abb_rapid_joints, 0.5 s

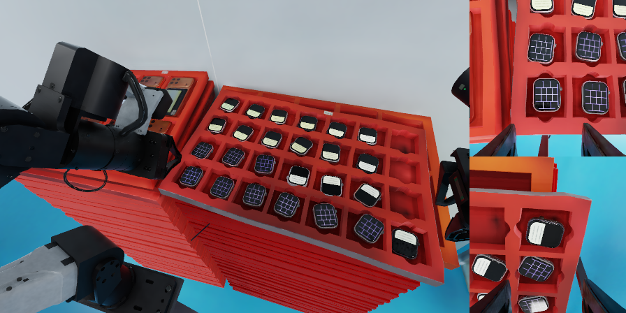R joints 30 83 56 -62 -5 118, 201 -178 93, -2 8 -100, -100 -3 1, 52. L joints -17 40 36 -51 -7 -11, 202 270 140, 57 -4 -82, -7 -100 0, 47. Camera -19 30 465, 57 27 -77, 27 -95 -14
T_ROB_R: MoveAbsJ [29.7,83.0,56.4,-62.0,-4.7,118.0], vmax, fine, tool0;
T_ROB_R: g_MoveTo 51.9;
T_ROB_L: MoveAbsJ [-16.8,40.3,35.5,-50.6,-7.1,-10.5], vmax, fine, tool0;
T_ROB_L: g_MoveTo 46.8;

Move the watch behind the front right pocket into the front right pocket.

Stop;
